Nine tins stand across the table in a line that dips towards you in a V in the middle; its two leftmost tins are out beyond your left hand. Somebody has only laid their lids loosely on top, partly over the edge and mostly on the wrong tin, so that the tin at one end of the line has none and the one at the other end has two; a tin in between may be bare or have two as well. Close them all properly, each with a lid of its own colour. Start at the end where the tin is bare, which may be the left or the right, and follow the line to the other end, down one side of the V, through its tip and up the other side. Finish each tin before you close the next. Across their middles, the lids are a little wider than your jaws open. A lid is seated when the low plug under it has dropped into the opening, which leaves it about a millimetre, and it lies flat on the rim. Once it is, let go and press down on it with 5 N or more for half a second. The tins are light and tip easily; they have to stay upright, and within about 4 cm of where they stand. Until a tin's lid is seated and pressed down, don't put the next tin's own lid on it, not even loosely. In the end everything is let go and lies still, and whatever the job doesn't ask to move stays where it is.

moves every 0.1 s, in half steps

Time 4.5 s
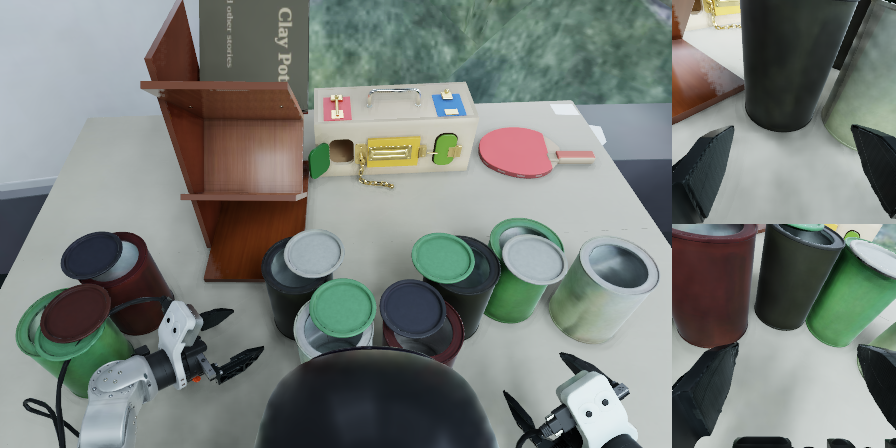C549 R558640311465535587586475545081e566630226 L464650332577526559563490423081e437636259

R501484496500500500493
R503468491500500500493
R507430481
R511402474
R514390475498502500506
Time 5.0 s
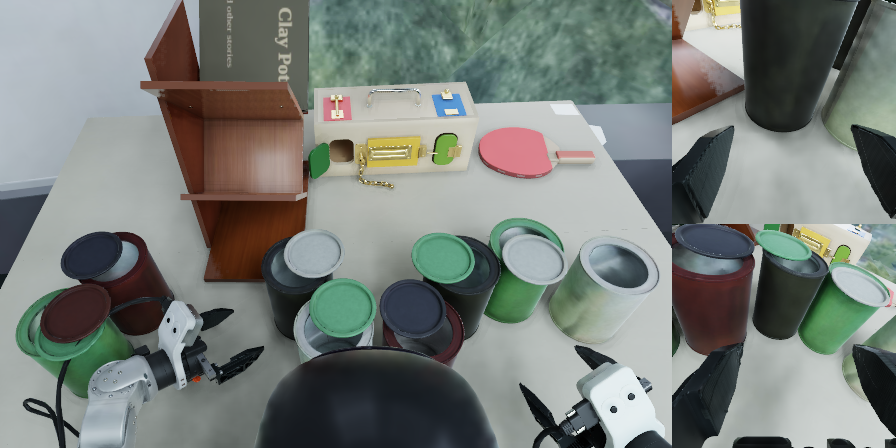C549 R559628309465535587585474545076e570625227 L464650332577526559563490423081e437636259

R515394481494504503506
R518428511483510505500e561428546
R523456537475516509500e558420565
R527490562466522512500
R531506572464526515500
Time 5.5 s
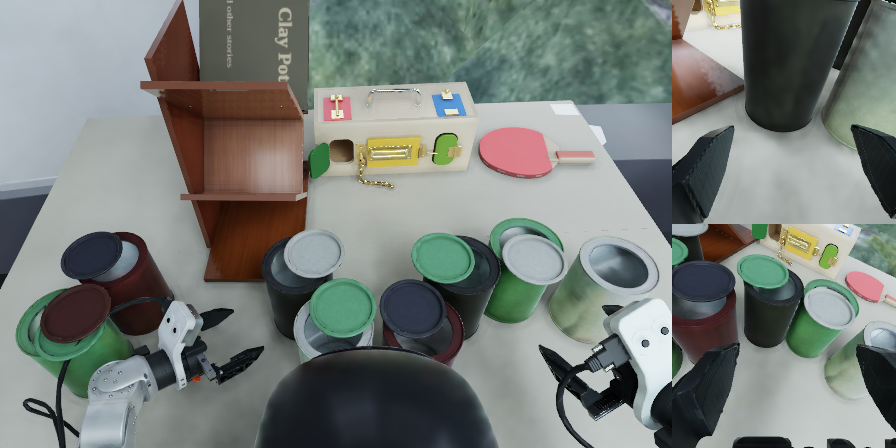C549 R562615315470546584588480543080e582610239 L464650332577526559563490423081e437636259

R523518549470518514500
R523526549470520514500
R522524553472520511500
R520514553477518508500
R522518543479518510500
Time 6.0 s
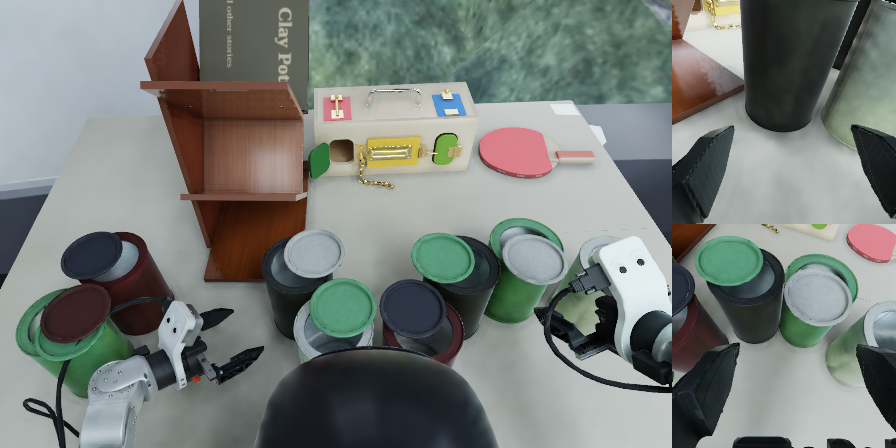C549 R565619326477562575593492535080e583595251 L464650332577526559563490423081e437636259

R517516538483516509500
R515508536487516506500
R516508532489514508500
R513502528496512509500
R509492529502510510500
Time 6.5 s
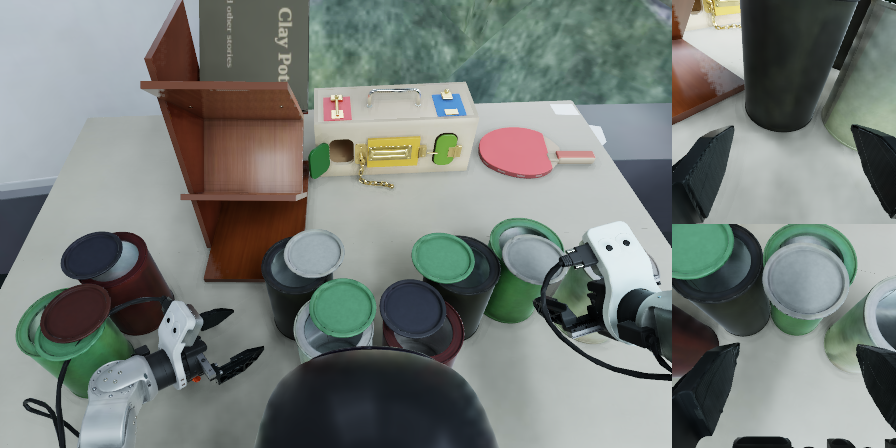C549 R568625330483572567596498527080e576576257 L464650332577526559563490423081e437636259

R504480532506508509500
R502474532505506505500
R498468535507504503500
R498464535509504503500
R497464529509502503500
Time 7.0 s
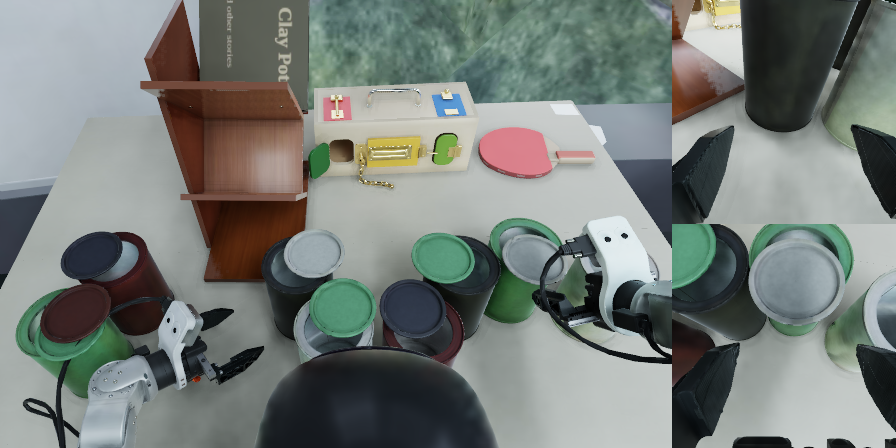C549 R569627333484574565597501523080e576577261 L464650332577526559563490423081e437636259

R498466521511502502500
R499472514509502503500
R500478510507502503500
R500480510506502501500
R502480512506502501500
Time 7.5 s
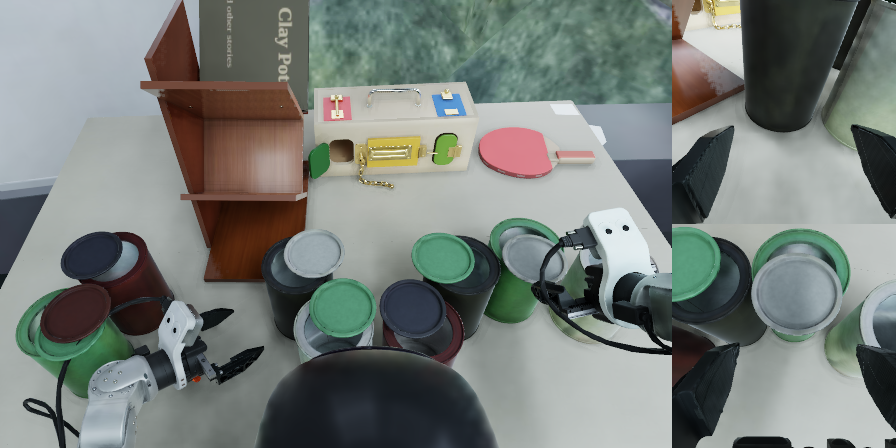C549 R569625334483573566597501523080e575577261 L464650332577526559563490423081e437636259

R501484508
R499488506
R498494502
hold
hold
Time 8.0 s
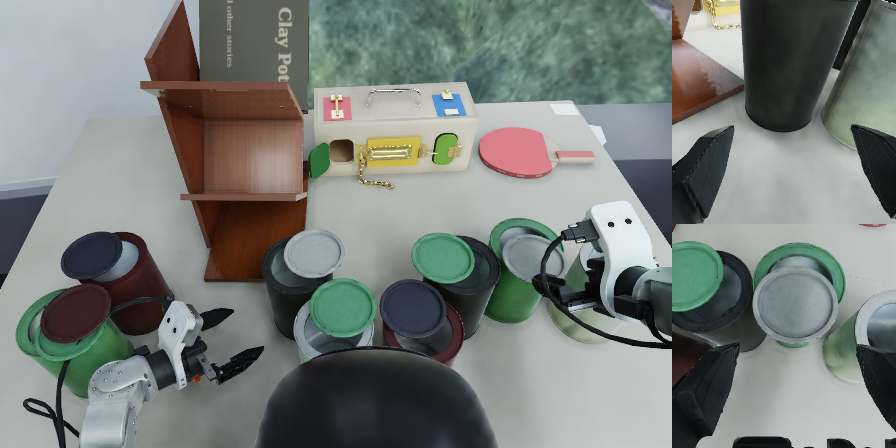C549 R569622335484571568597501522080e575577262 L464650332577526559563490423081e437636259

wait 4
R499508514
R495516527
R490516536
R486504537509496503500
R490502526509498503500
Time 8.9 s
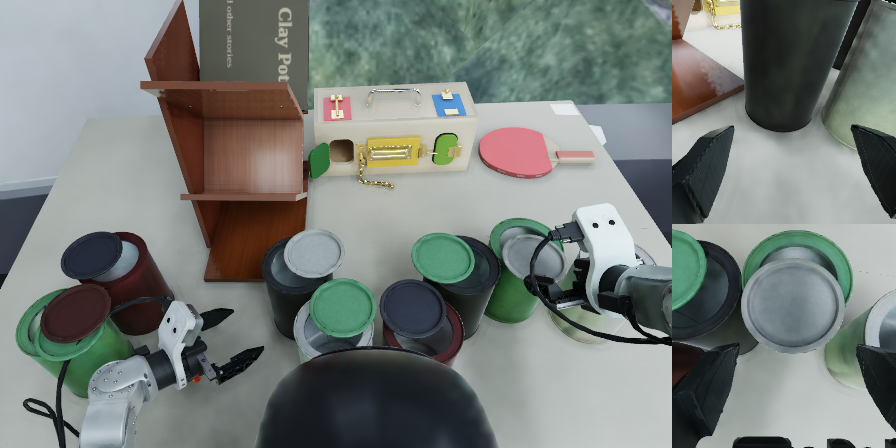C549 R569628339485573566598501522080e574579266 L464650332577526559563490423081e437636259

R493506518506498501500
R494504513
R496504513
R497500515506498499500
R495502517
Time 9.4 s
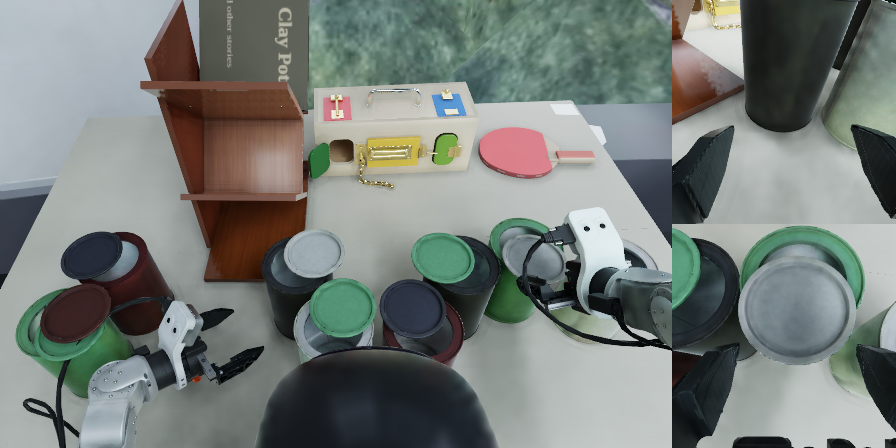C549 R568632341483573567598502522080e574582268 L464650332577526559563490423081e437636259

R495498517
R493488519510498498500
R494476521508498497500
R498484511506498497500
R497486507
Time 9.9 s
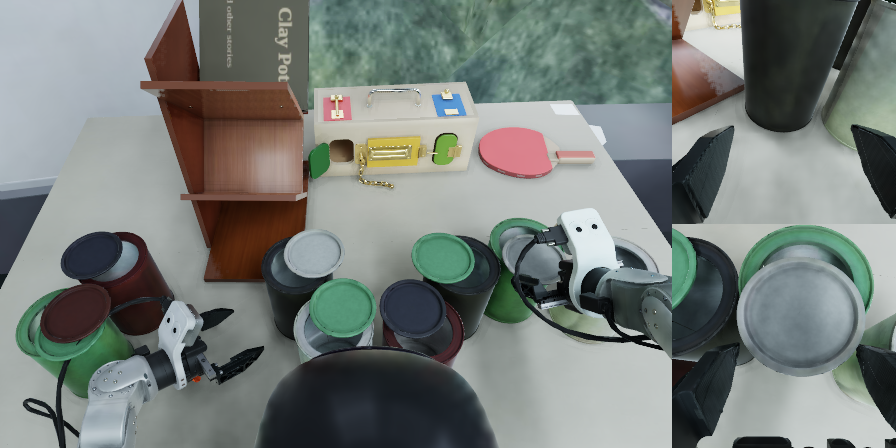C549 R567633343483572568597502522080e575586269 L464650332577526559563490423081e437636259

R499486506
R500494502
R500496502
hold
hold
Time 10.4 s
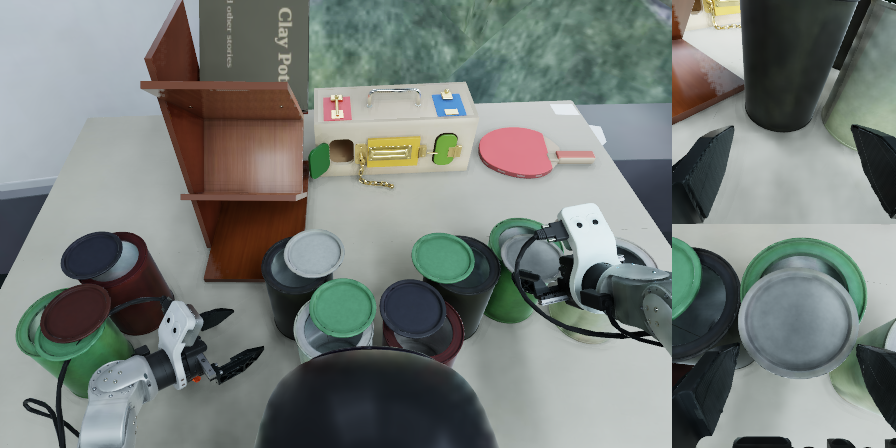C549 R567632343483571569597500523080e575586269 L464650332577526559563490423081e437636259

hold
hold
hold
hold
R504490489
R508480478
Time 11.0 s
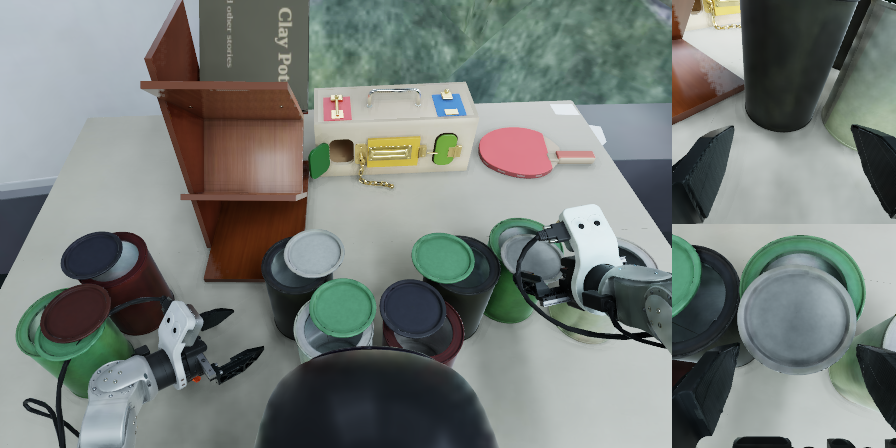C549 R568631342484571569597501523080e576586268 L464650332577526559563490423081e437636259

R511460457
R510446443
R508448442
R503460447
R497480470
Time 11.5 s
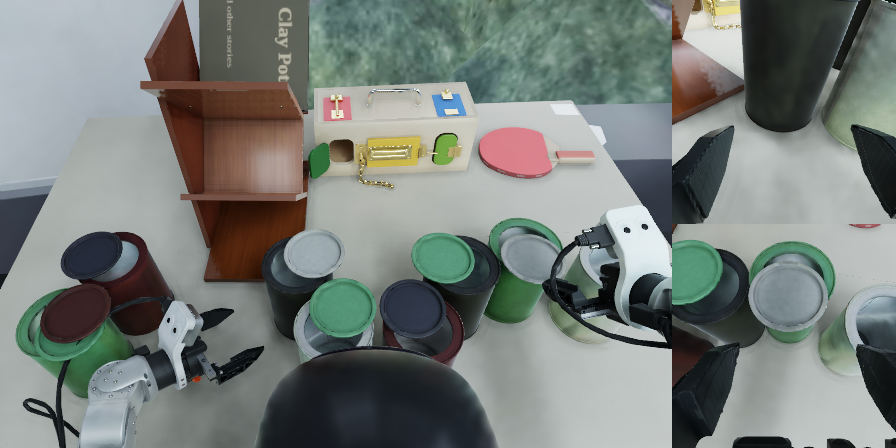C549 R571620332484570570598500522080e579583258 L464650332577526559563490423081e437636259

R496494487
R493502497
R494500499
R496500501
hold
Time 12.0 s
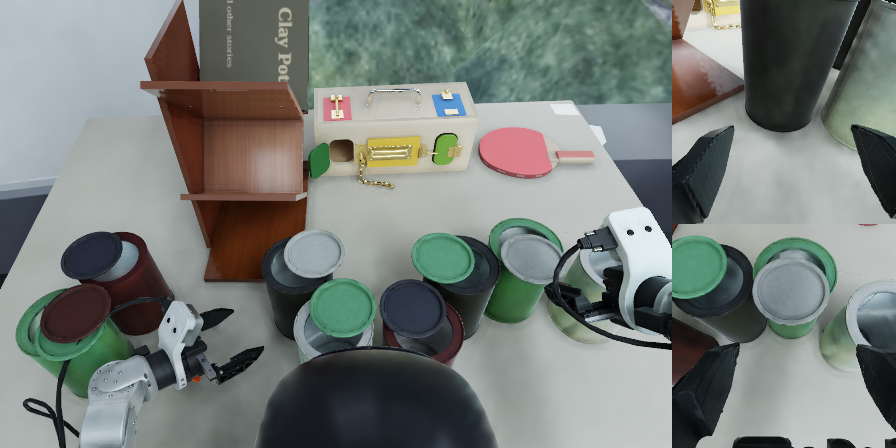C549 R571620331484571569597500523080e579583257 L464650332577526559563490423081e437636259

hold
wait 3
Re500500500
R504500499e500500500
R508498499500502500500e500498498
R512496498500504498500e499498496
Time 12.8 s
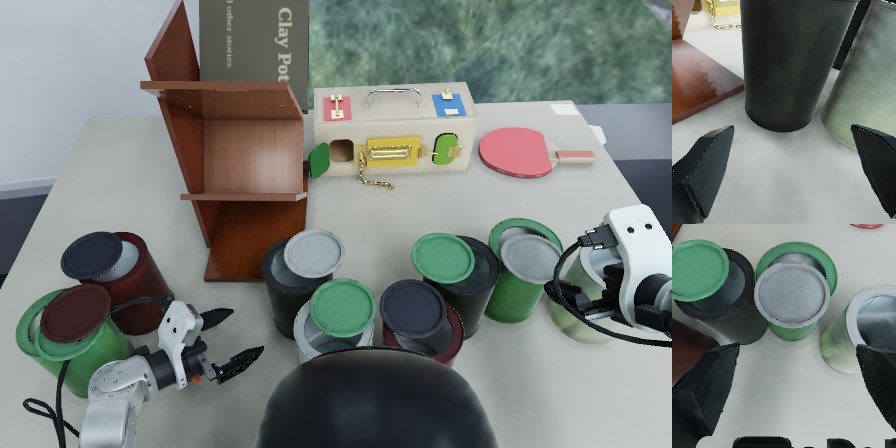C549 R570618331483570569597500523080e579583257 L464650332577526559563490423081e437636259

R517498495499506496500e501498494
R525504491497508496500e503498491
R527502491499508496500e502500489
R529502491499510496500e502500489
R531502490499510496500e502500489
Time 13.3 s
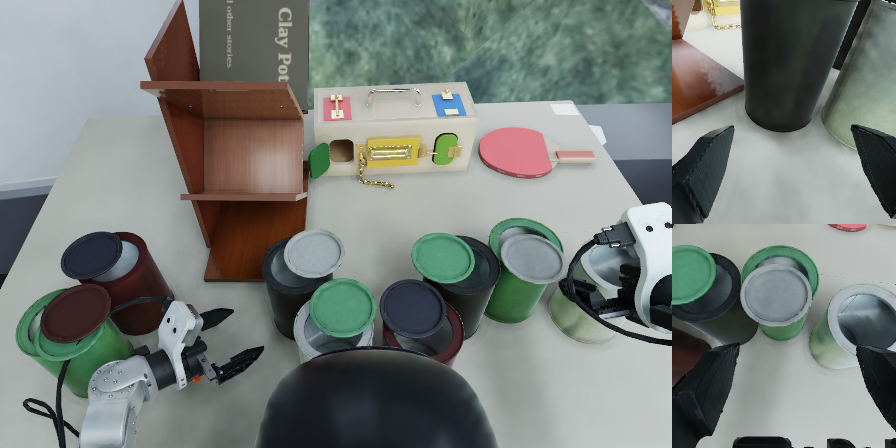C549 R575617330488569571598498518080e580583255 L464650332577526559563490423081e437636259

R531504490499510496500e502502489
R531504490499510496500e504504489
R531504490500510498500e504506489
R529504491500510500500e504508491
R527508491500510502500e506512491
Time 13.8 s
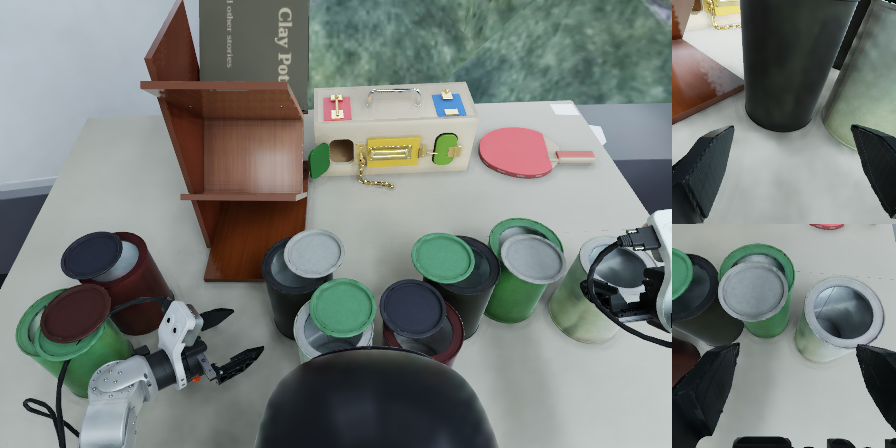C549 R580616329494568573599497511080e580583253 L464650332577526559563490423081e437636259

R525512493500510502500e507516495
R519518494499508504500e508520499
R515528495495506505500e509524503
R513538494491506506500e509526504
R511550492487506506500e510530508
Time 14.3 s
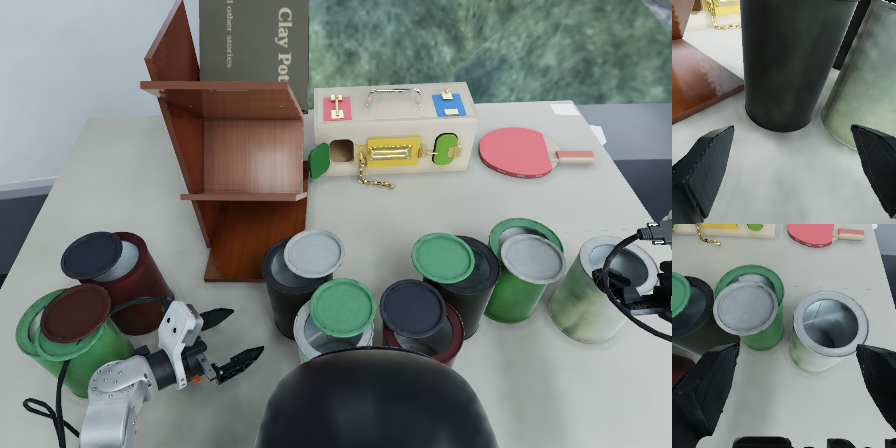C549 R583612331494561579600500508080e581585252 L464650332577526559563490423081e437636259

R506564491483504507500e508530513
R502582487474502505500e507526515
R498576490476500500500e503514516
R488548500484498501500e501510516
R484538503488496500500e499508518
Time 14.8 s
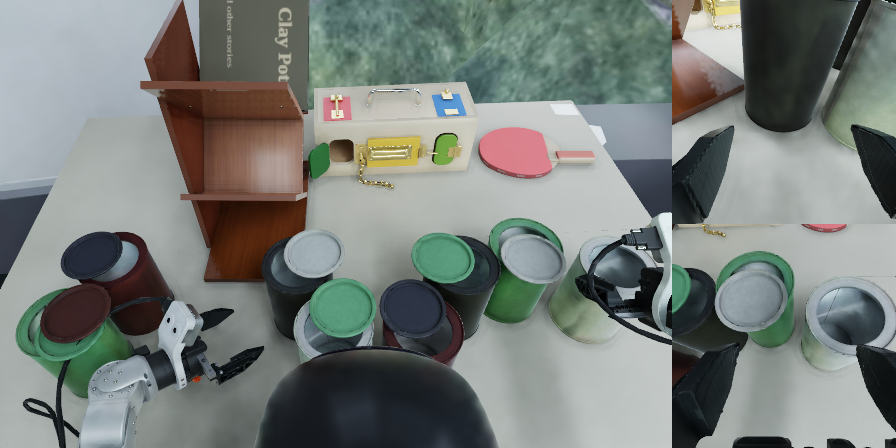C549 R580619332489565575599506509080e582590256 L464650332577526559563490423081e437636259

R481534506488494500500e500506520
R479532506487492498500e498504521
R479526508489492496500e498502521
R480530504489494494500e497500519
R480526504489494494500e497498517
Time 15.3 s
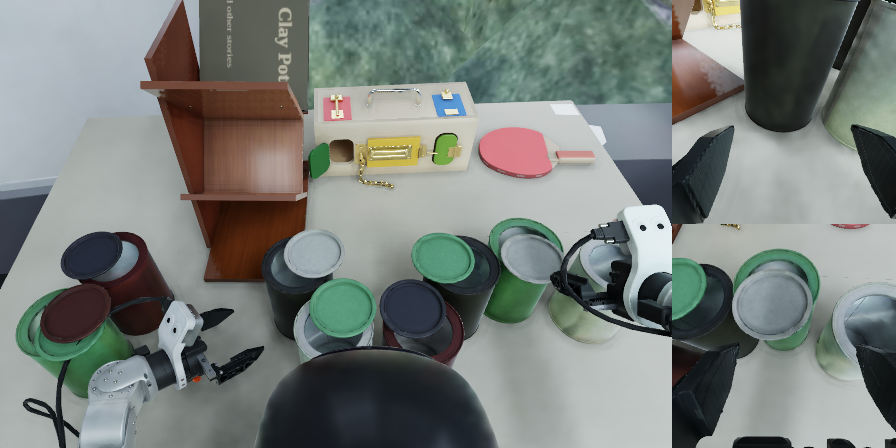C549 R574622335485567572599506515080e582591261 L464650332577526559563490423081e437636259

R479518506491492494500e495496517
R479516506491492496500e495496517
R484518501491494494500e496496513
R490516502493496493500e496494511
R492512501495496493500e497494509
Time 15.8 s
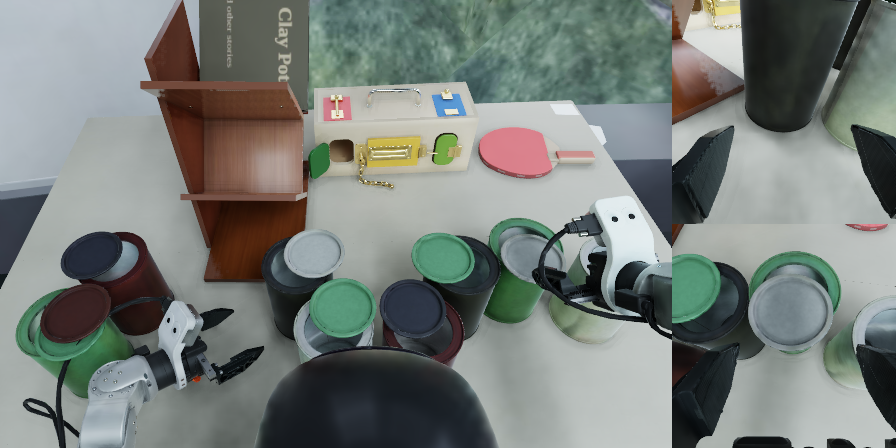C549 R569622338483570569598503521080e581590264 L464650332577526559563490423081e437636259

R492510501495496495500e497496507
R494508501497496494500e499496504
R498506498e498498502
R504506497e500498500
R502502498
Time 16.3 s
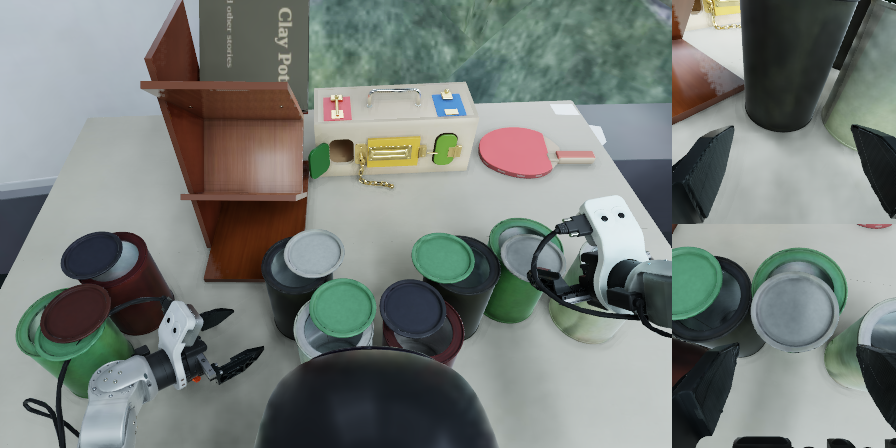C549 R568623338483571568597501523080e580589265 L464650332577526559563490423081e437636259

hold
hold
hold
hold
hold
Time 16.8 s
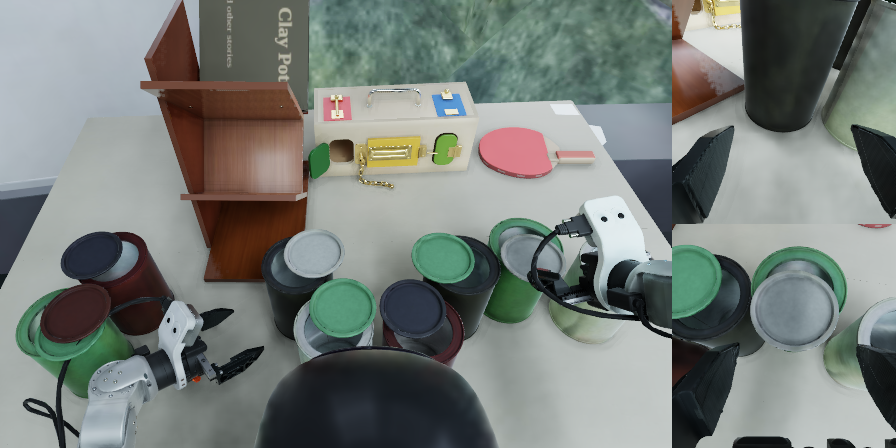C549 R568623338483571568597501523080e580590266 L464650332577526559563490423081e437636259

hold
R498508511
R495518519
R496524521
R503524516
R504522509
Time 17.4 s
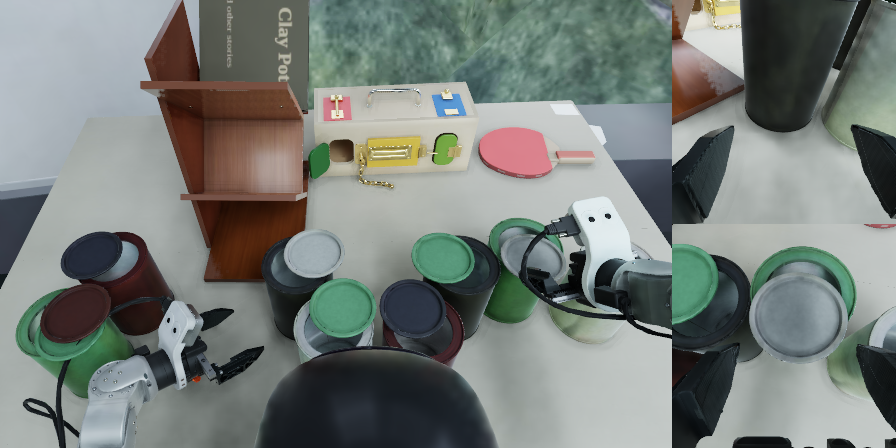C549 R567627341483571568597501524080e580591268 L464650332577526559563490423081e437636259

R501520506
R501516506
R499516506
R497516509
R500516510
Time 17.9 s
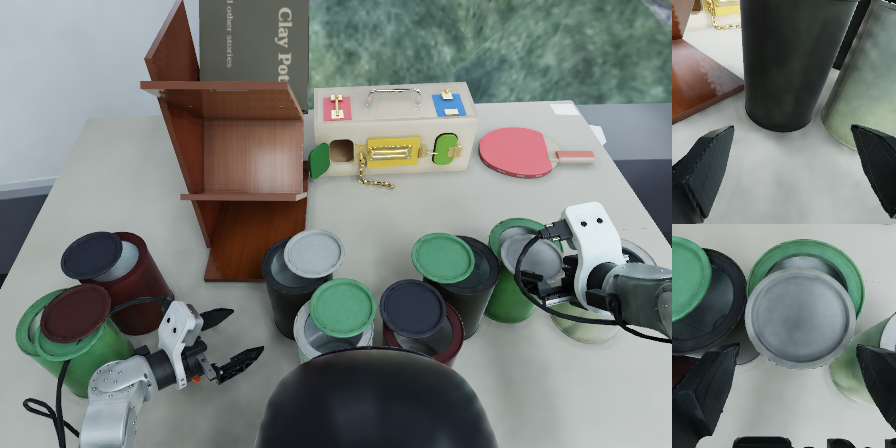C549 R567630342483571568597501524080e580593269 L464650332577526559563490423081e437636259

R500514512
R500512512
R500508512
R500504512
R500502510
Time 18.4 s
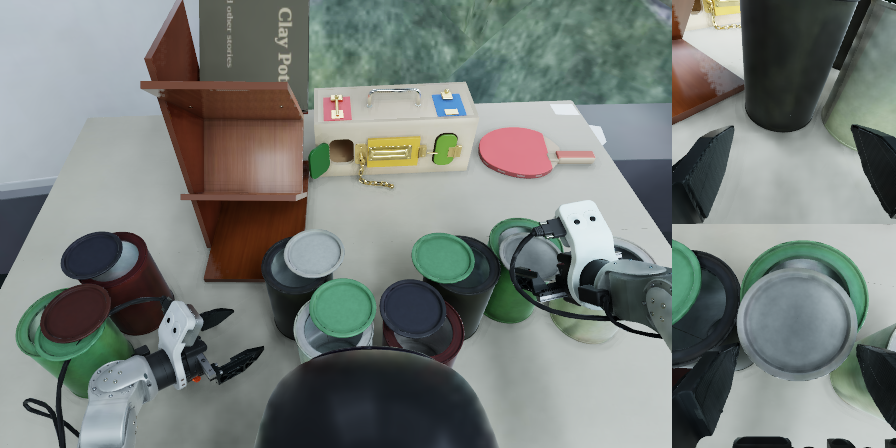C549 R566632345483571568597501523080e579594271 L464650332577526559563490423081e437636259

R499502506
R499502506
R499502504
R499502504498500500495
R499502504498500500495
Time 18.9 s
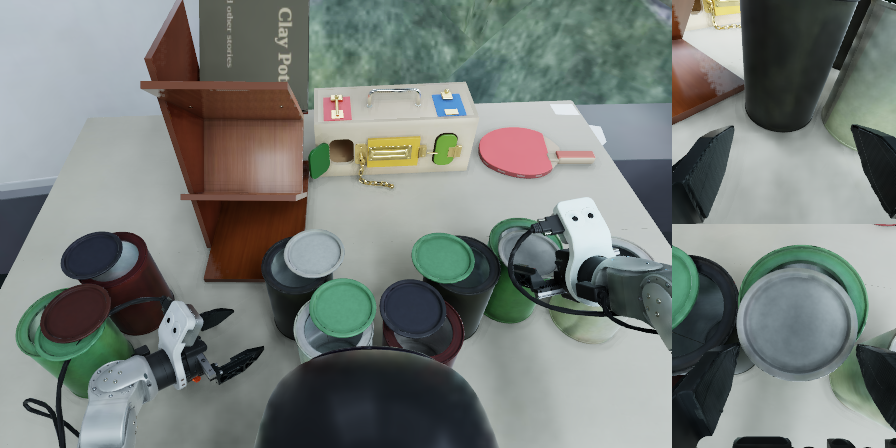C549 R566632346483571568597501523080e578595272 L464650332577526559563490423081e437636259

R498498502498500500495
R498494502500500500506
R498486500
R500480500
R500476500
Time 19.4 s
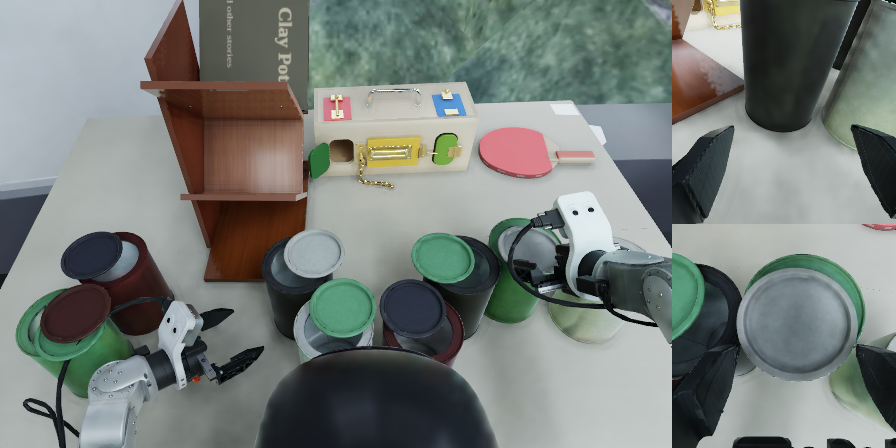C549 R566630346483571568597501523080e578594273 L464650332577526559563490423081e437636259

R502474500
R502484500
R502492500
hold
hold
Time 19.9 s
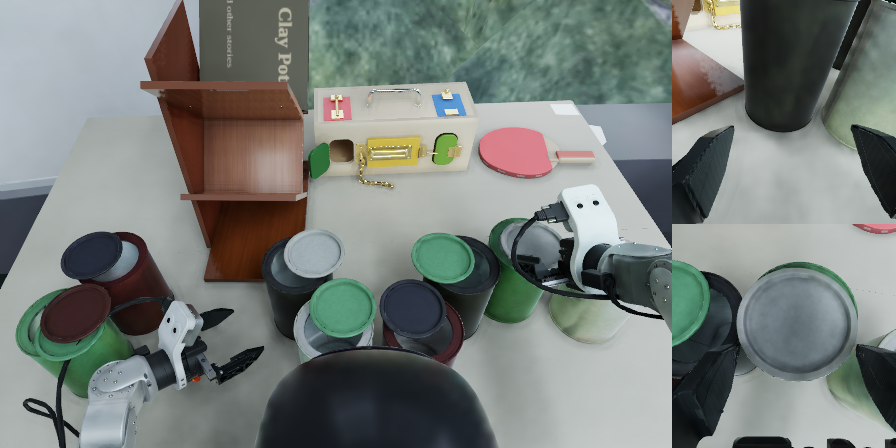C549 R566627346483571568597501523080e578593273 L464650332577526559563490423081e437636259

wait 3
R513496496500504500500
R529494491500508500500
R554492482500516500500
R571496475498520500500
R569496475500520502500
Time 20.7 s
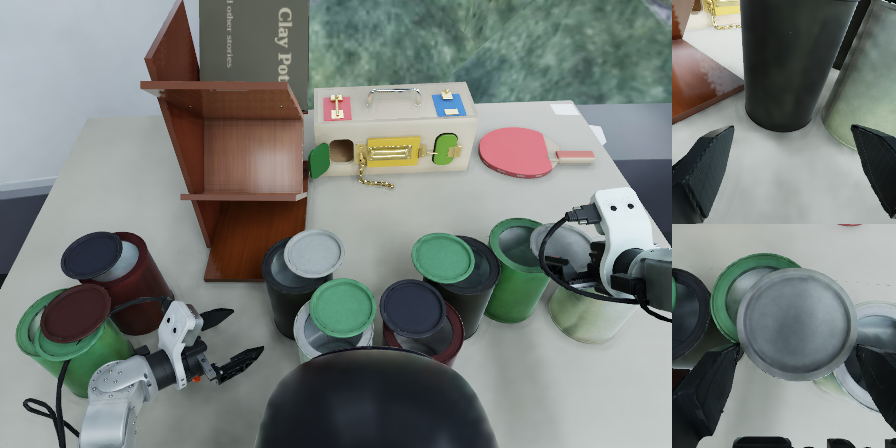C549 R575625344490572569599499515080e579591270 L464650332577526559563490423081e437636259

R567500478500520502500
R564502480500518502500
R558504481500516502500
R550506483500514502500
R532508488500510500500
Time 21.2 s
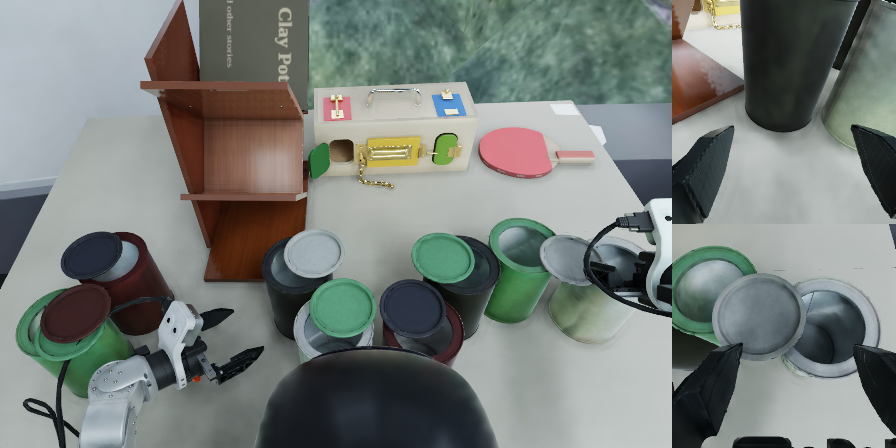C549 R588625339499571571600501501076e580590265 L464650332577526559563490423081e437636259

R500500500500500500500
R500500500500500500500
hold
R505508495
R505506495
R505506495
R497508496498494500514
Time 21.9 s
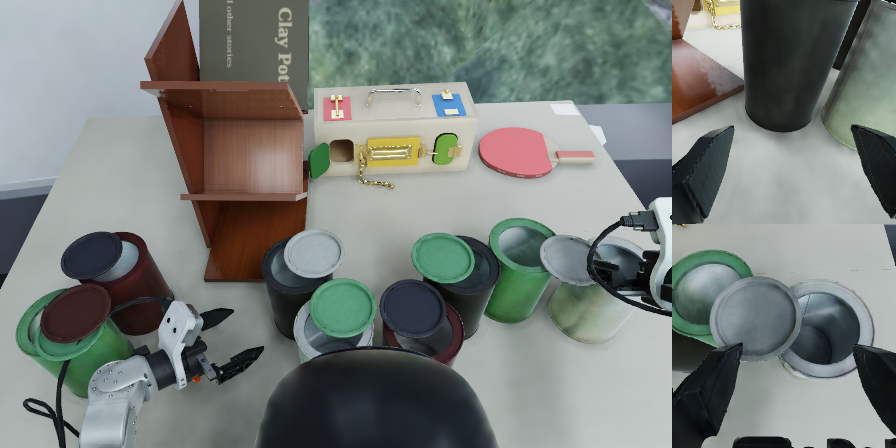C549 R588624339498570571600501502077e580590265 L464650332577526559563490423081e437636259

R491510497498486500505
R482510499498474498500
R476512500495466497500
R482510501495474497500
R486512501498478498500
